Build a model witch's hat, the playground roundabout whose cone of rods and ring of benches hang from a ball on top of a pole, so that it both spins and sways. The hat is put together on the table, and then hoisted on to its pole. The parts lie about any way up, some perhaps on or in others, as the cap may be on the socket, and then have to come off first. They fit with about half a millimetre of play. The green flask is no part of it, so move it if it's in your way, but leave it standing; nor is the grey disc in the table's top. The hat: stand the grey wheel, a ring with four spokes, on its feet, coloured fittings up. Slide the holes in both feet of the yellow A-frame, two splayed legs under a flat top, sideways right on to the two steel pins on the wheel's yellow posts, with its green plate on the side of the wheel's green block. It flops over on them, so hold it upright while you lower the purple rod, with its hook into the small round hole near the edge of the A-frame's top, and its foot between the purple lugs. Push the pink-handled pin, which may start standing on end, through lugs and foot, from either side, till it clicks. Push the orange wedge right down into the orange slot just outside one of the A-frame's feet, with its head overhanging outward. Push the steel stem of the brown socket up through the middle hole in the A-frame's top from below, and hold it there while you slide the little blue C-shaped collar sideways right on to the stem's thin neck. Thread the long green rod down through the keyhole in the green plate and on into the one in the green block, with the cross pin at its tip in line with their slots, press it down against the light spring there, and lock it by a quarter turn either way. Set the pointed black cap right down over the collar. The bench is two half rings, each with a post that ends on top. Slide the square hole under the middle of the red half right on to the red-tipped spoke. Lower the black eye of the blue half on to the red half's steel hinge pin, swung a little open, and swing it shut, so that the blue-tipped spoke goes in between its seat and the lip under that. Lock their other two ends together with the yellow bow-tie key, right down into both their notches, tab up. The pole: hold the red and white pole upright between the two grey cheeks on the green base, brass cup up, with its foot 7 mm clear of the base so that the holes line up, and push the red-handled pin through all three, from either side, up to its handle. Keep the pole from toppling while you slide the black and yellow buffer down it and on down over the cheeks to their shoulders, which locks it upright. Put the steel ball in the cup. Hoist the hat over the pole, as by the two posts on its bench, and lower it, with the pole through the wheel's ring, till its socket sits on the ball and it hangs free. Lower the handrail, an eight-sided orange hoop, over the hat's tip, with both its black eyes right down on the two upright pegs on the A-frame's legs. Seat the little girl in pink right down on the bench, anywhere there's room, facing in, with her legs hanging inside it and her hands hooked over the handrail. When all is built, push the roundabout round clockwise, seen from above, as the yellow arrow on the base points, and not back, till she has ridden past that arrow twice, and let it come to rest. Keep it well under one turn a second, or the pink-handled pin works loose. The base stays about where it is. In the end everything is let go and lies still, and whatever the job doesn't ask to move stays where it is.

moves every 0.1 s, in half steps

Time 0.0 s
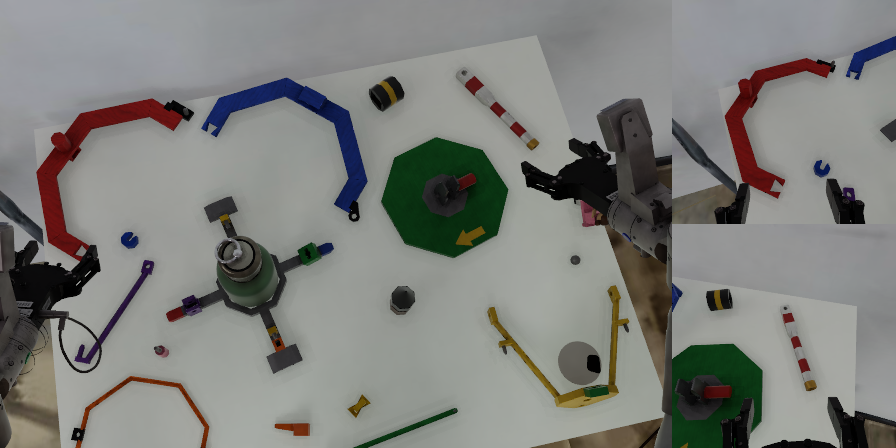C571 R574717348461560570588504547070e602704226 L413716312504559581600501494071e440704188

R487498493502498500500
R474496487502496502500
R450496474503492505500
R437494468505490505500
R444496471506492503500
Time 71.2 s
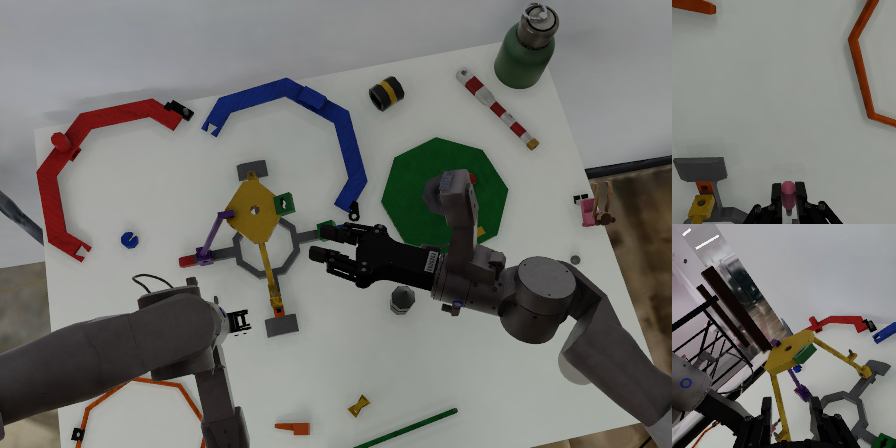C571 R496702311404511524526551582036e620691242 L462734292495598520403500475012e404628242

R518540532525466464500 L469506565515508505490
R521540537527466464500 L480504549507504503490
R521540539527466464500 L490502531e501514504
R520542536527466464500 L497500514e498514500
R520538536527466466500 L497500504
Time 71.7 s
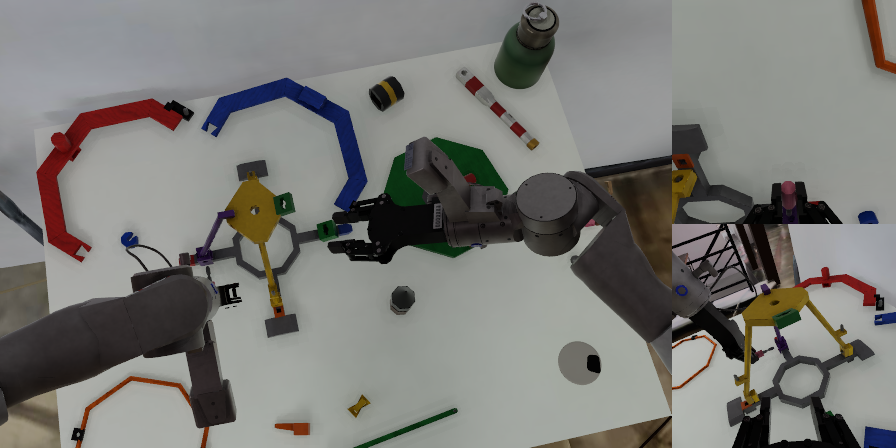C571 R501713318408539499509524597037e619683261 L458735301494597525402500478012e404629243

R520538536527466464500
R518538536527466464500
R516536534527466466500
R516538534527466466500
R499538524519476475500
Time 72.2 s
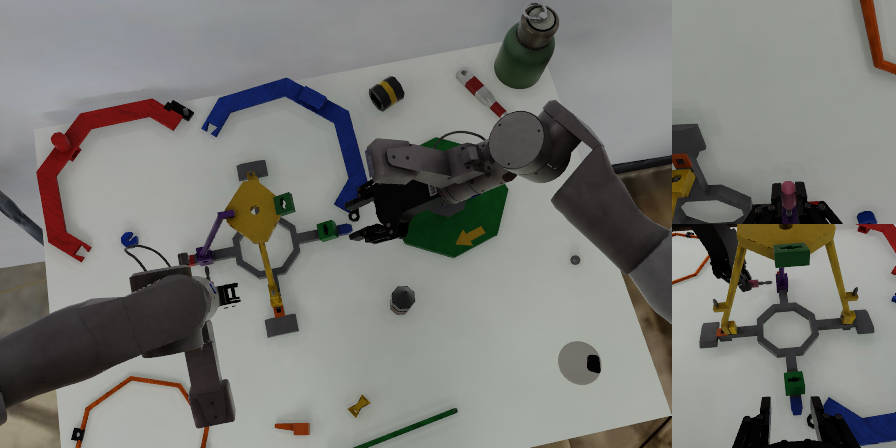C571 R507724325427566486483503599037e612676276 L458735301494597525402500478012e404629243

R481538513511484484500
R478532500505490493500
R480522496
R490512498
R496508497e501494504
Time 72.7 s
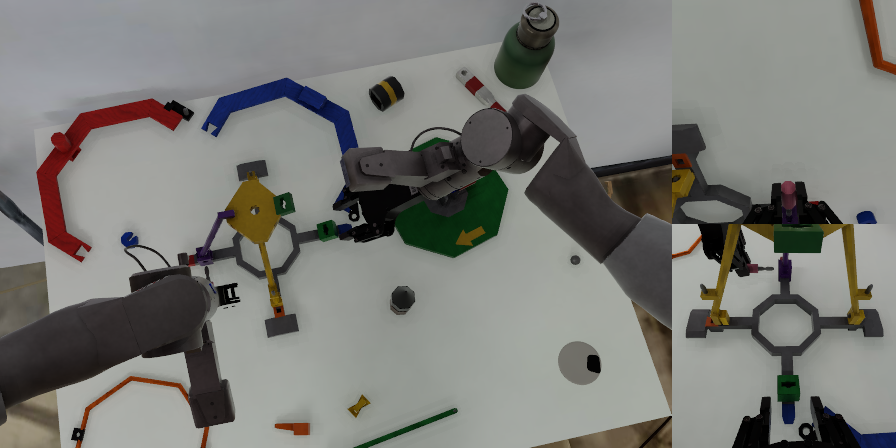C571 R503729326431570484478500597037e606676280 L458735301494597525402499478012e404629243

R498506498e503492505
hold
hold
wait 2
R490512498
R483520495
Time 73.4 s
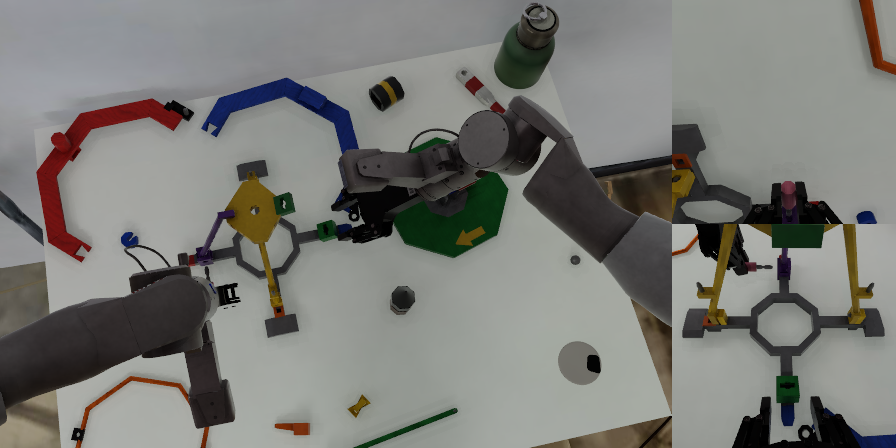C571 R502731326431570485478500598037e606675280 L458735301494597525402499478012e404629243

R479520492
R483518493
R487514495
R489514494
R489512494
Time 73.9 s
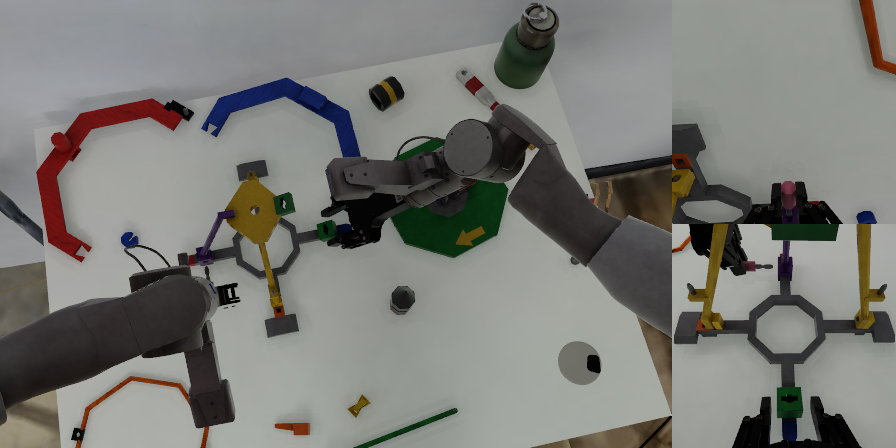C571 R499734325431570484478500598037e603677281 L458735301494597525402499478012e404629243

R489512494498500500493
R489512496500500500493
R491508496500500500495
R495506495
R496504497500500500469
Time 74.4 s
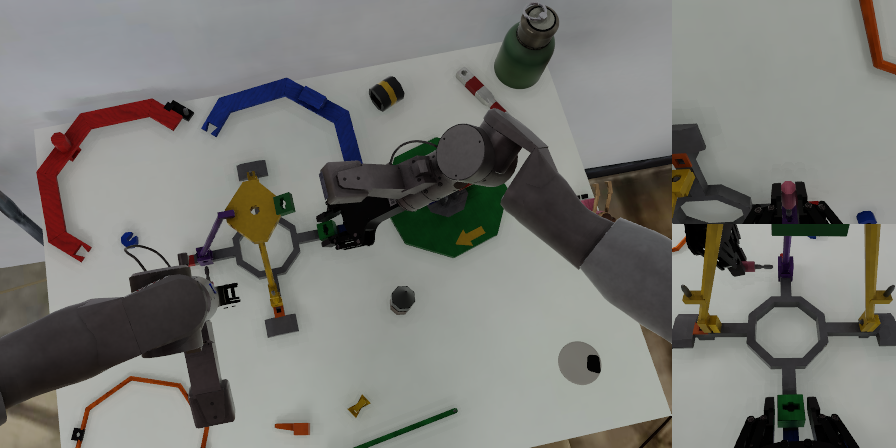C571 R497736325431570484478500598027e602678281 L458735301494597525402499478012e404629243

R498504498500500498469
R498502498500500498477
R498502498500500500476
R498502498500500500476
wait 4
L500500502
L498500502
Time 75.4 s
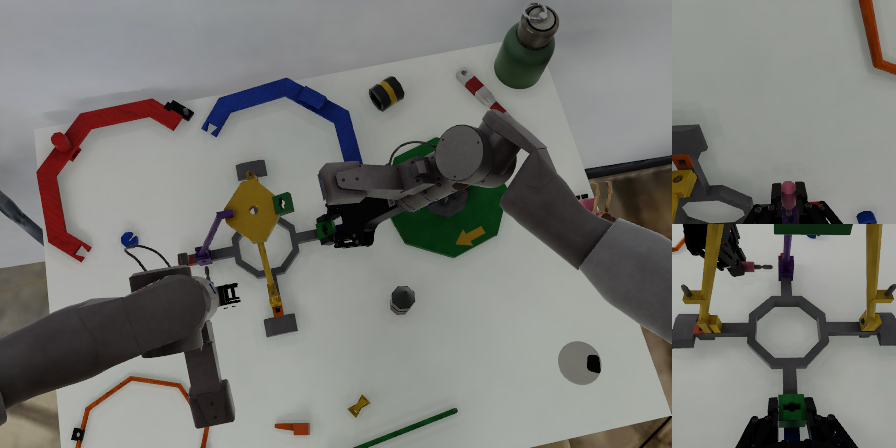C571 R497736325431570485478500598024e602678281 L458735301494597525402499478012e404629243

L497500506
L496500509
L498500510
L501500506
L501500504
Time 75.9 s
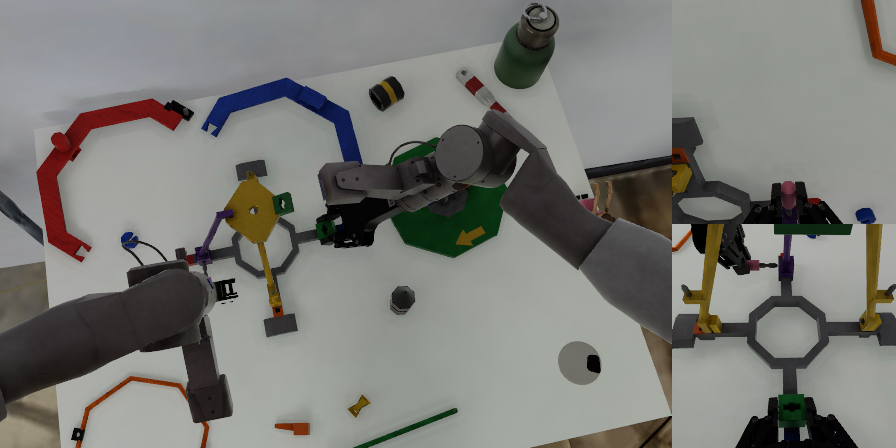C571 R497736325431570485478500598024e602678281 L457735302494597525403499478012e404629243

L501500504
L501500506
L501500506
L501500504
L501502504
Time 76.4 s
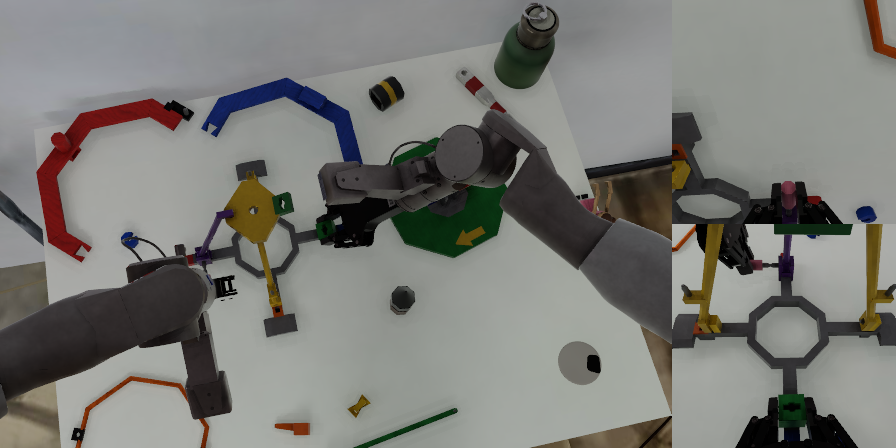C571 R497736325431570485478500598024e602678281 L457735303494597525402499478012e404629243

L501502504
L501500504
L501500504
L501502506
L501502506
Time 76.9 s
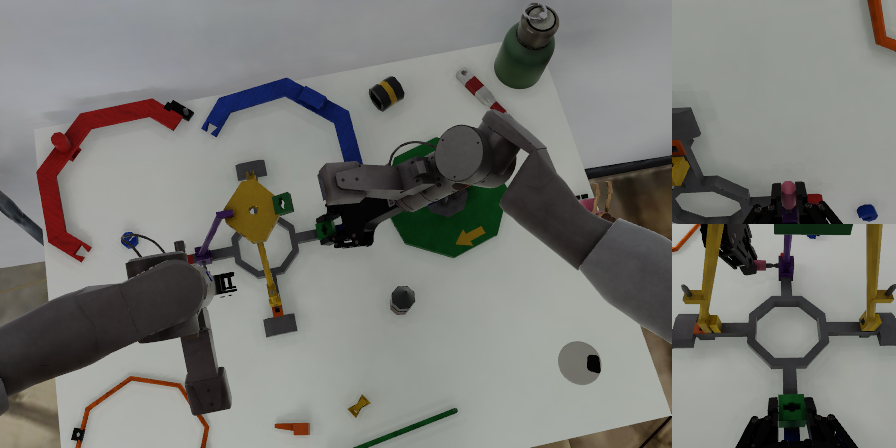C571 R497736325431570485478500598024e602678281 L457735304494597525403499478012e405629244

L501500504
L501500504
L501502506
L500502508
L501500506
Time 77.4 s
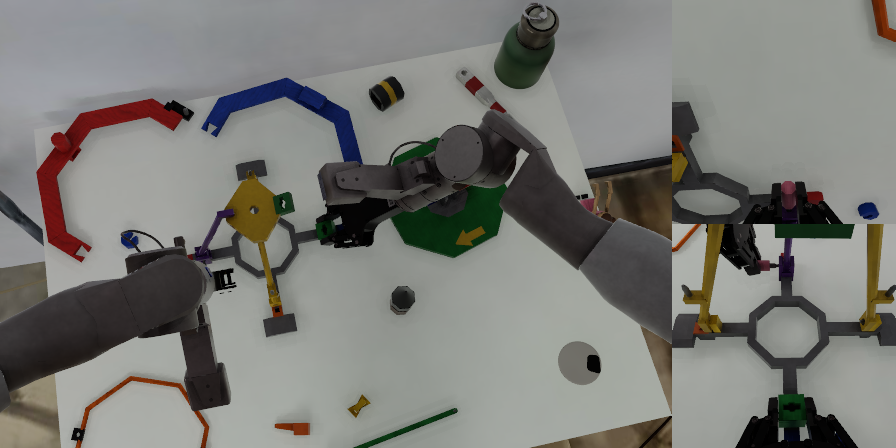C571 R497736325431570485478500598024e602678281 L456735305494597525402499478012e405629244

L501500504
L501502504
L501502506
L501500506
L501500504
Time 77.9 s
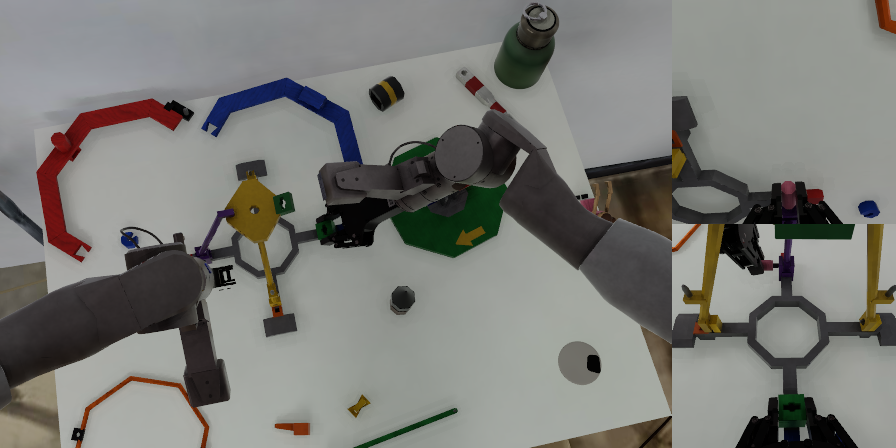C571 R497736325431570485478500598024e602678281 L456735307494597525402499478012e405629245

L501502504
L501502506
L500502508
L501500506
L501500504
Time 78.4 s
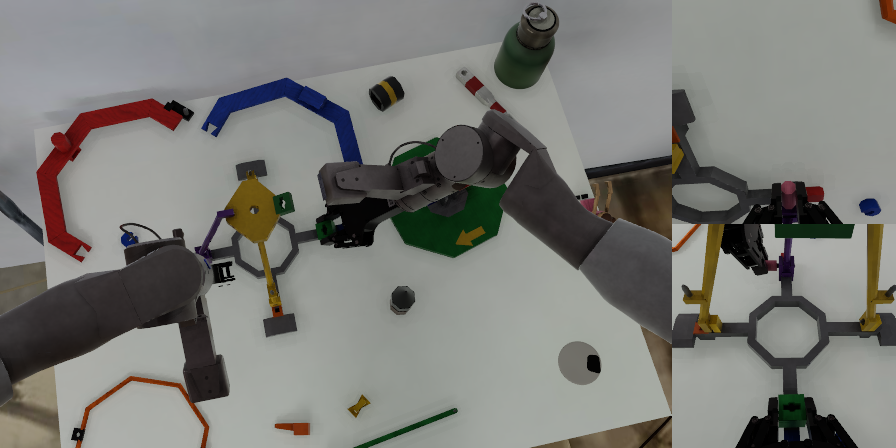C571 R497736325431570485478500598024e602678281 L456735308494597525402499478012e406629245

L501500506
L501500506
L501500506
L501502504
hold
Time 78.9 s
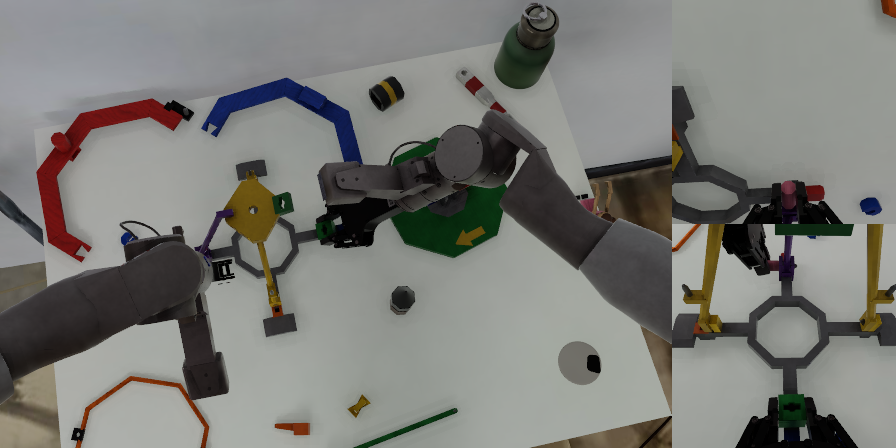C571 R496736325431570485478500598024e602678281 L456735308494597525402499478012e406629246

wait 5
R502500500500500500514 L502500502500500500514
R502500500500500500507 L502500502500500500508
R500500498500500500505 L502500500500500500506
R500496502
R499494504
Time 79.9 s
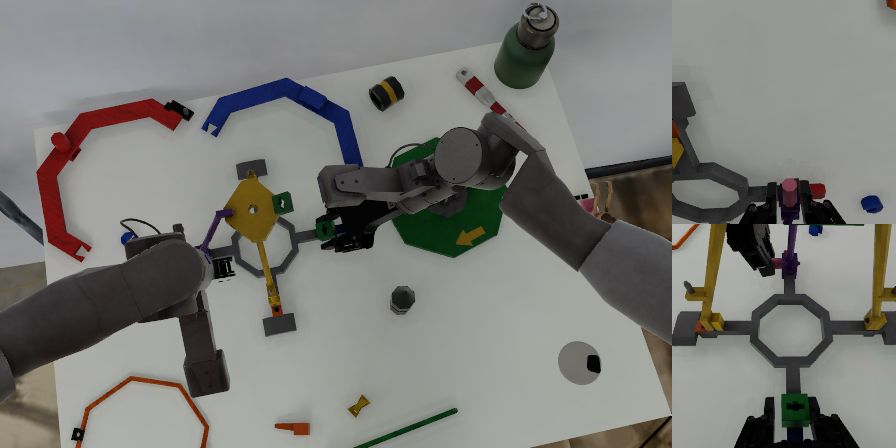C571 R497736324431571485478500598030e602678280 L456735309494597525403499478021e406629246

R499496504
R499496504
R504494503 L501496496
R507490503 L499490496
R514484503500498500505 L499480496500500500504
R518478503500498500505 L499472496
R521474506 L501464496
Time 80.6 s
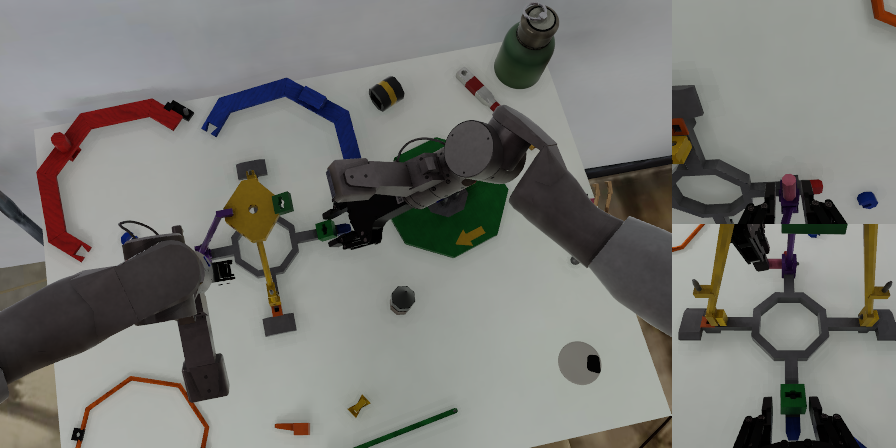C571 R500733325431571484478500597035e604676280 L456731307494597524402499478023e405628244

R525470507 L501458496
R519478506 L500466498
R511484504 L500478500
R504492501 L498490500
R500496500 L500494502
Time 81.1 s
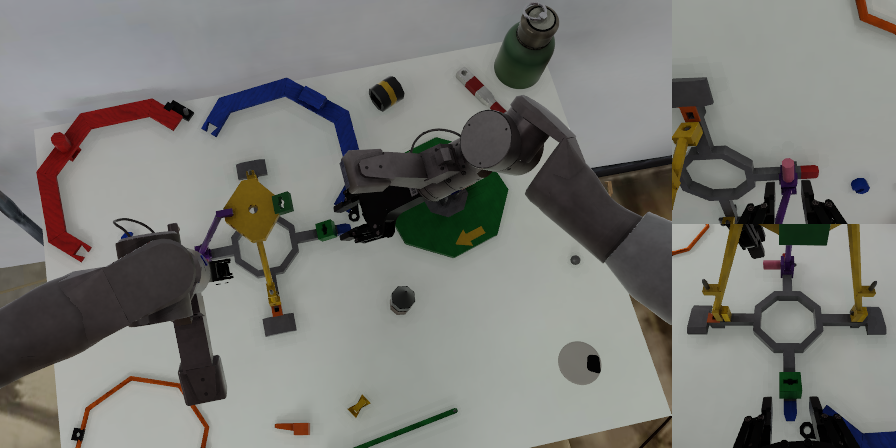C571 R503730326431571484478500597035e607674280 L457726306494597524402499478024e404625242

L500496502
L498496502
L498496502
L498498502
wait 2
R510490502 L488496498
R522480504 L478492496
R519474483502504492488 L455484491
R511474455503506484488 L439478486
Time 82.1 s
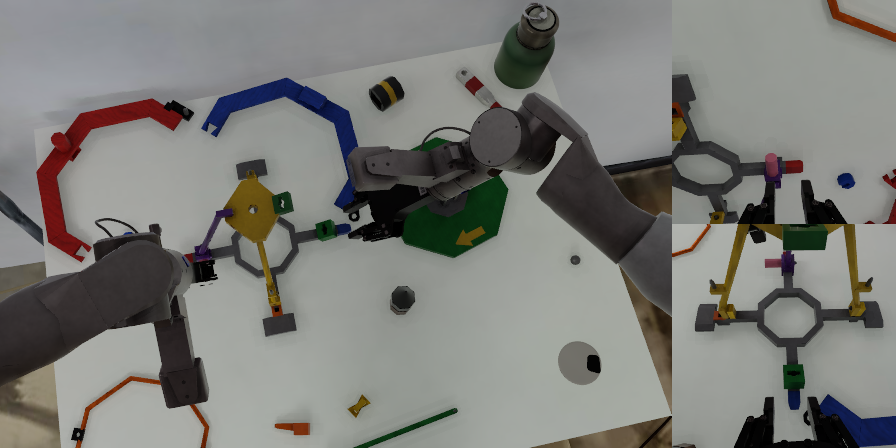C571 R506727325433572485480501598031e610673280 L452724305494597525402499479024e402624238

R500482457504500491492 L453484489
R491496451502500488500 L457484490
R485506440503504482500 L450482486
R477502428503502484500 L443480489
R477502428503502484500 L443480487
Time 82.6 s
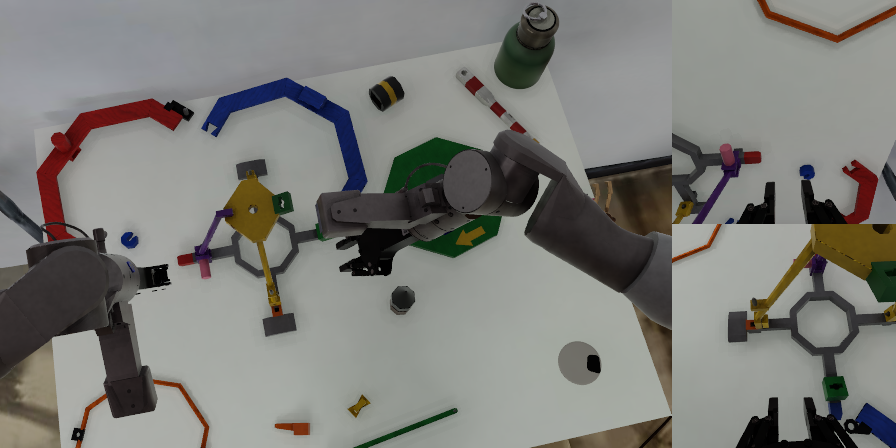C571 R504724312442581490483501599023e612672279 L439719302494597525402499478024e396624227

R477502428503502482500 L441478487e480516445
R475500428503502484500 L443480487e482518448
R475500430503502484500 L453484491
R475500428503502484500 L461486492
R475500430503502484500e462490527 L466486496
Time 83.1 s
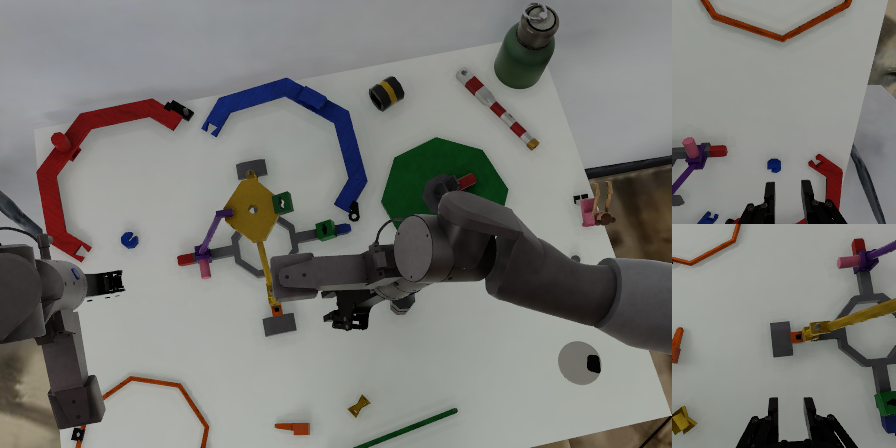C571 R498725293456590494489501599023e605674282 L426714299494597524402499478024e393626215

R475498430503502484500e464412571 L476490497
R480498435506500481500e450384582 L484494499
R485500440508502479500e432382577 L488496500
R487502430509504473500e410400564 L492496500
R486504422510506471500e393426549
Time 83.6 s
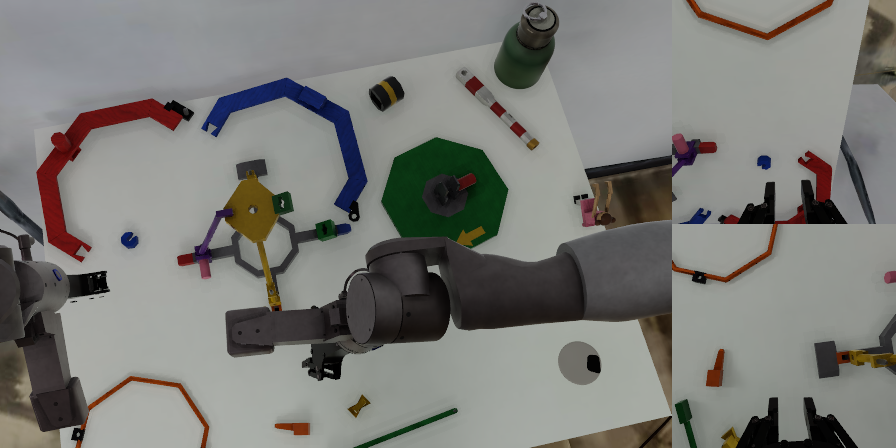C571 R492724279466594496492502600023e593658294 L423713298494597525402499478024e392627212

R486504422510504471500e385440537
R483504417510504471500e372434528
R482502425509502475500e374424521
R485502442508502481500e390422510
R488500467507500487500
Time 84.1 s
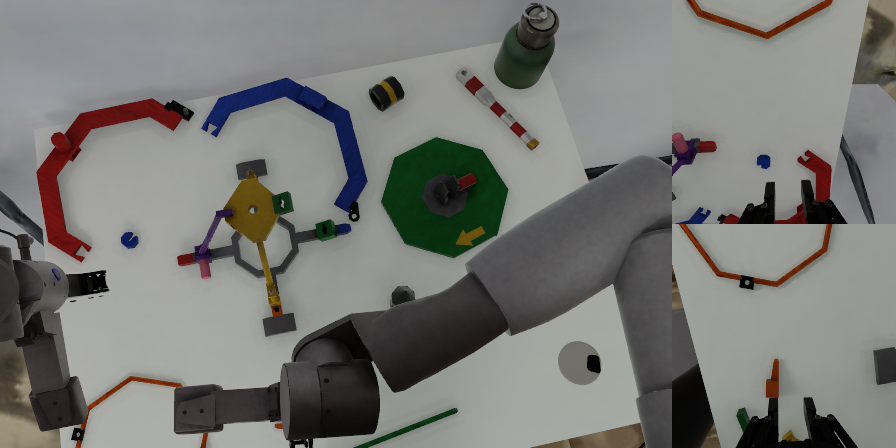C571 R489725261483599499496500600023e568643299 L422713299494597525402499478024e392627212

R491510484506500491500
R490518488503502494500
R494520489e469484494
R494518491501502496500e472482495
R494514499
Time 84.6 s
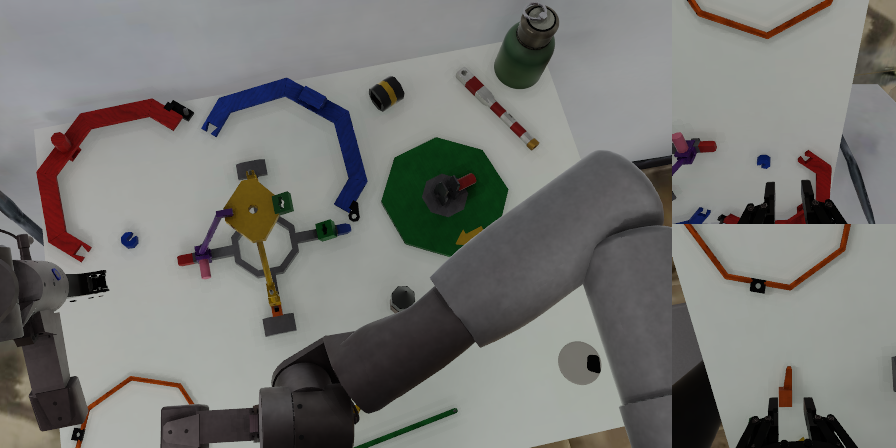C571 R487728258487599501496499600023e559639298 L422713299494597525402499478024e392627212

R496510499
R498512500
R498514502
R498516502
R500510502
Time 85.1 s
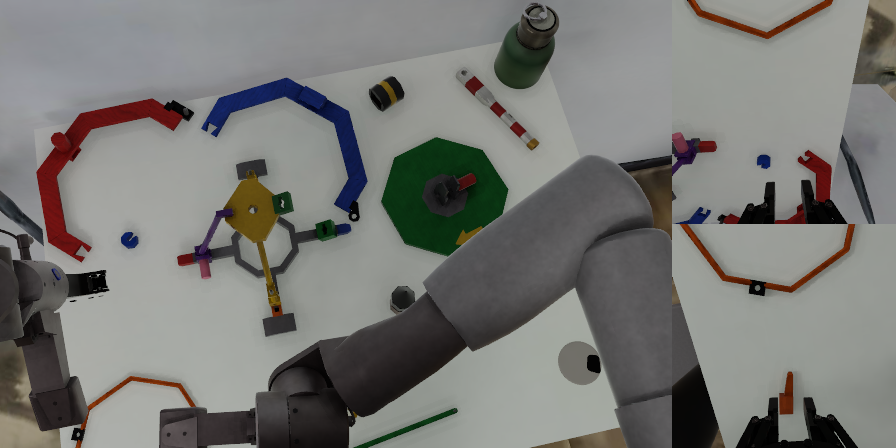C571 R486730257488599502496498600023e558641297 L422713299494597525402499478024e392627212

R500506500
hold
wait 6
R498514502
R498526502
R498528498
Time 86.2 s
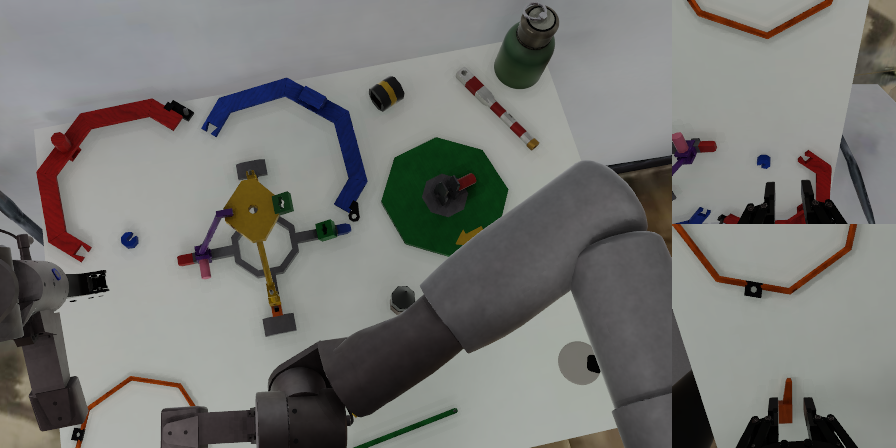C571 R486734258488599502497497600023e557643297 L422713299494597525402499478024e392627212

R498524498
R498520498
R500516498
R500514498
R498512500500500500492
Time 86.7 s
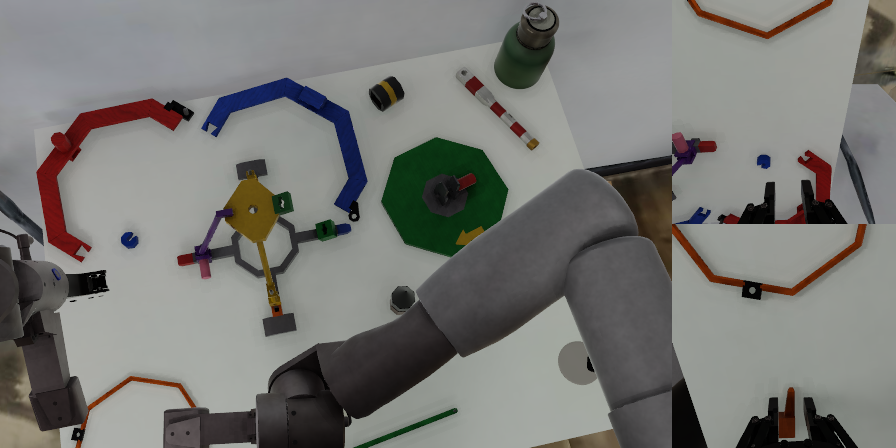C571 R485738258488599502497498600022e557646296 L422713299494597525402499478024e392627212

R498514500500500500492
R498510498500500500495
R500506498
R500502500500500500484
R500502500500500500484
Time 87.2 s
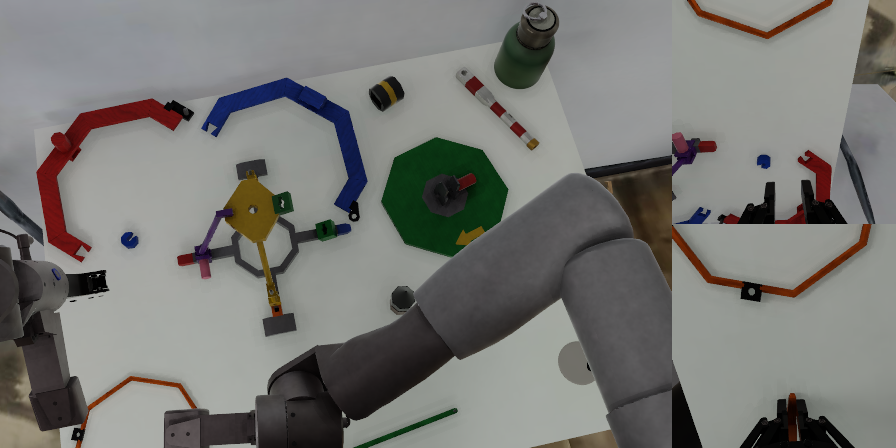C571 R485740258488599502497497600008e557647296 L422713299494597525402499478024e392627212

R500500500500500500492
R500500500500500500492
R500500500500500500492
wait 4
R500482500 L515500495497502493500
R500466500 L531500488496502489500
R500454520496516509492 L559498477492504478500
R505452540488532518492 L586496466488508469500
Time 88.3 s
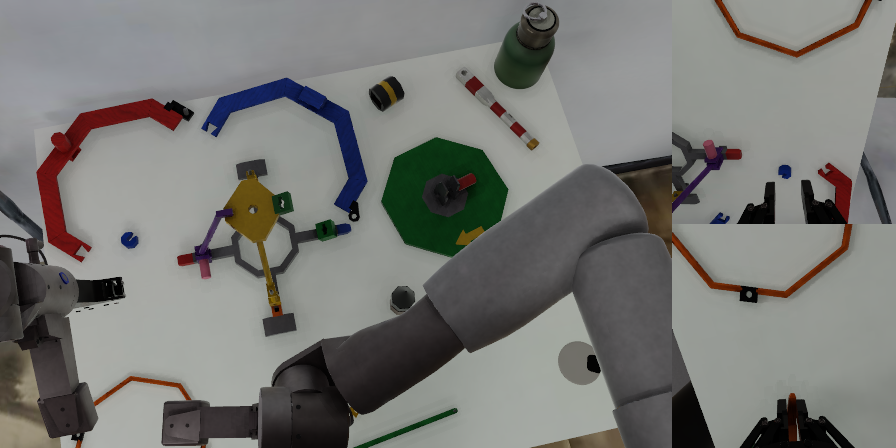C571 R485734259484599500504500600008e561645297 L432713295506598520403511480024e392627212

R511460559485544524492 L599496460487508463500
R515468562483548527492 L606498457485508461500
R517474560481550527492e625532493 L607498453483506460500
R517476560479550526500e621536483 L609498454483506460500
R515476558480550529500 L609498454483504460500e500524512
